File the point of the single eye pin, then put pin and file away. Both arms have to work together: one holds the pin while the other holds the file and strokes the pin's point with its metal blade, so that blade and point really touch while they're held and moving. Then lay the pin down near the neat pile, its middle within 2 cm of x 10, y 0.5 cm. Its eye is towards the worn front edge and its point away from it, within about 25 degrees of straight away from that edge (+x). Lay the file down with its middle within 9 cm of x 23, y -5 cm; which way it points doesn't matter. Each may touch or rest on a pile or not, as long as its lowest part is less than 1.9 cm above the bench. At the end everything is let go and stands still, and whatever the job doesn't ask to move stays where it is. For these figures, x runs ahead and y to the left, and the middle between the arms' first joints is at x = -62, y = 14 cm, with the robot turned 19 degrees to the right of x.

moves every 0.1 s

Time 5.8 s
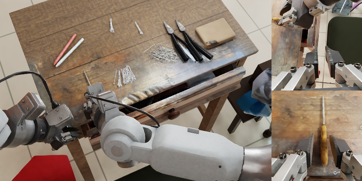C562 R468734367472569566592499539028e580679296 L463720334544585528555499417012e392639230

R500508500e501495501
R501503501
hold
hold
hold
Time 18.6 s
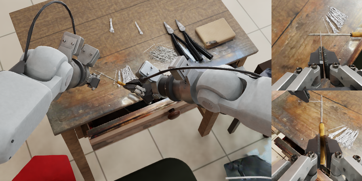C562 R491719368434564538550500587009e611638290 L471719373521588542591498458002e431608263

R502500499
R497500503501500501492
R492500505
R491500507501501502492
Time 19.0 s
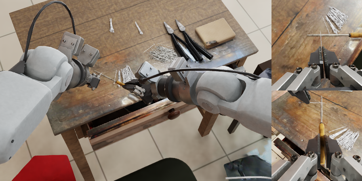C562 R490719369433563539550499587009e611639290 L471719373521588542591498458002e431608263

R491499508e495510504
R492500508
R492499507501500502492
R493499506
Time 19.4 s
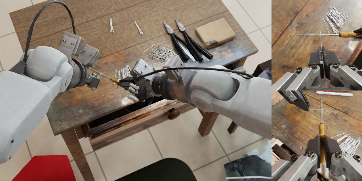C562 R486719371432561540550500587009e609641291 L471719373521588542591498458002e431608263

R499500503
R504499499501500502492
R508499496
R510500495
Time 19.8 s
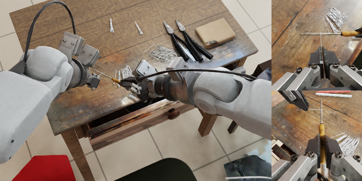C562 R488718370430560540550500587009e611642291 L471719373521588542591498458002e431608263

R506500497
R506500498501500501492
R506500497
R508501496
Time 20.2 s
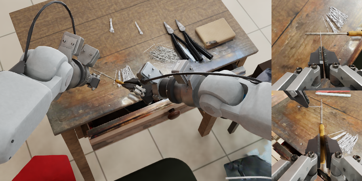C562 R490718369430559541550500587009e614642290 L471719373521588542591498458002e431608263

R507501496
R507500497500500501492
R505499498
R503501499
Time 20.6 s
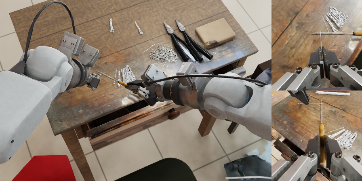C562 R492718368429558541550500587009e616642289 L471719373521588542591498458002e431608263

hold
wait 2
R505504510
R508506521
R510509534501503500492 L502502502501494500499e513492502
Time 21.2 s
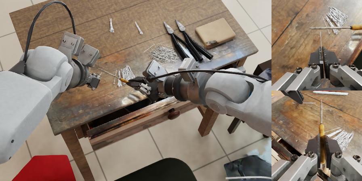C562 R493719373429558541550500587009e614643290 L471719373521588543591498460002e432608263

R508509538501504500492 L503505505501488500499e518491504
R506509530 L504504504501490501499
R505507532500503500492 L504503504501491501499
R505507536500504500492 L505503505501489500499
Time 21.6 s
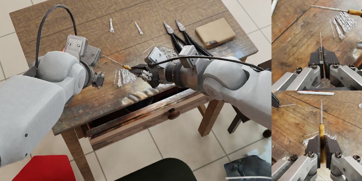C562 R495722385431558543553500585009e608647293 L471721375512588546597500475002e437606265

R504506534500504500492e484517508 L508504505501490500499
R504508535500504500492e482520508 L508505505502488500499
R503510537500504501492 L508506506502486499499
R503508526 L508505503501491499499e491515506
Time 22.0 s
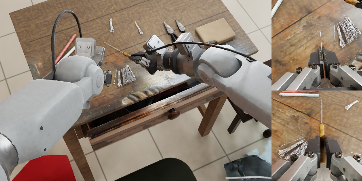C562 R495726398432557546556500583009e600653296 L473723377503587550600501492002e441608268

R505510524 L506506504501490500499e487522508
R504514526501502500492 L508507506501485498499
R503521520 L514510507501484498499
R505523512500502500492 L510510509502484499499e503526515
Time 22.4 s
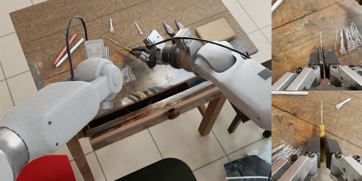C562 R495731405433557548557499582009e593658297 L474726379493586551599501513002e440615272

R504518506 L508513509502484500499e498533516
R502512503 L509515507501486498499
R501506501 L509512505501491498499
R501503500 L505509504501495499499e495523507
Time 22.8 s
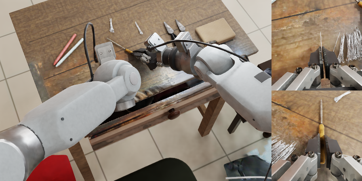C562 R496735406433557548558500581009e591662298 L476731381484585551596500529002e441625277

L502509502501497499499e490525505
Re503506499 L503509501500498498499
Re503506499 L502507501
L501505502500498500499e493520503
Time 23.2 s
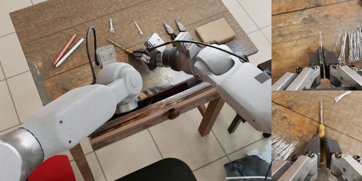C562 R495735406433557548558500582009e591663297 L476735382483585550595500531002e438631278

L502506502e489525502
L504509500
L502504500
Le496506499
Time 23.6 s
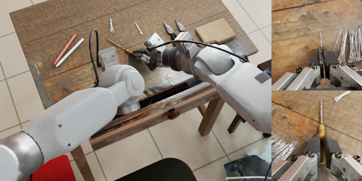C562 R496735406433557548558500581009e592663297 L477737382483585550595500532002e436637279

L499499502e496505499
hold
hold
hold
R500500500500501500516 L501499501501500499514
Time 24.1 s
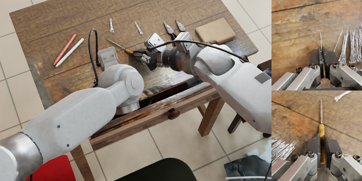C562 R496735407433557548558499581010e592663297 L476737382483585550595500532002e436639279

R500500500500501500516 L501499500501500499513
R499500499500500500513 L500500500500500500510
R499500499
R499500500
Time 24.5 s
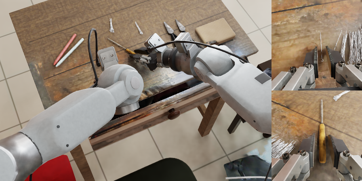C562 R496735406434557549559499581024e592663297 L477737382484585550595499532013e435638278

hold
hold
R501489499 L501490497
R503478498 L501479495
R511469492 L505470488e482502492
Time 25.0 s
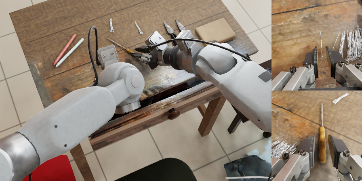C562 R497731405434557549559499581024e596660297 L476732380482585550594500533013e434637277

R518468487 L507468480e478506490
R521473482 L514476472
R520476480 L514479471
R510486486 L508487482e490503495
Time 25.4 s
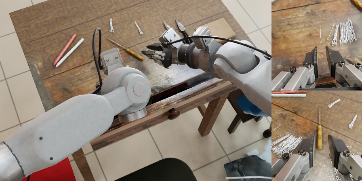C562 R506721400434557549559499581024e607653293 L480722371483585550594500533013e428637274

R502495494e508501497 L503494494e494507498
R497501497e501505500 L501501499
hold
hold
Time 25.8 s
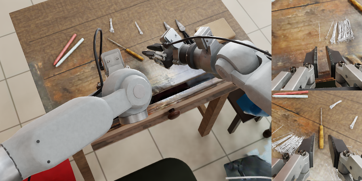C562 R506720399433557549559499581024e609653293 L481722370483585550595499533013e427639274

hold
hold
hold
hold
hold
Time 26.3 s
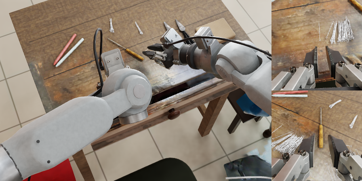C562 R506720399434557549559499581024e609653293 L481722370483585550595499532013e427639274

hold
hold
hold
hold
